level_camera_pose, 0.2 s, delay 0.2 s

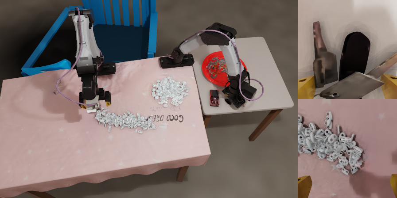R -266 1059 607, 3 97 -23, -99 0 -13, 93. L 462 1223 734, 21 97 12, 51 -1 -86, 73. Camera 1239, -1 85 52, 100 1 0
R433765402503597477401500487093 L615806433521597512551499414073

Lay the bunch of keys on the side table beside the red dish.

R433765402503597477401500487094 L616806434522597513552500414068
